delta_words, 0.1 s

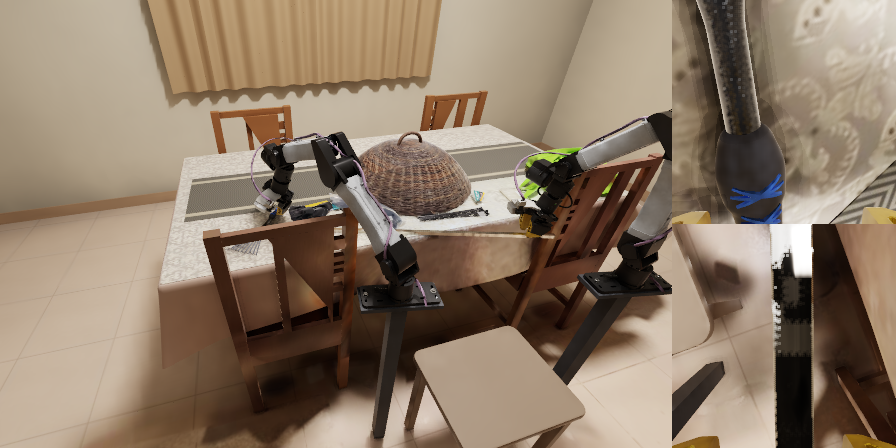R 618 635 868, -29 96 -1, 6 3 100, 38. L -227 626 994, -35 93 11, -86 -37 35, 45. Camera 662, 0 57 82, 100 0 0

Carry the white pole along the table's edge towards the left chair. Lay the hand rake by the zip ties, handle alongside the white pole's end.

R right 3 down 8 away 1 tipright 1 close 1 L right 4 down 12 near 9 tipnear 2 ccw 1 tipright 2 close 1
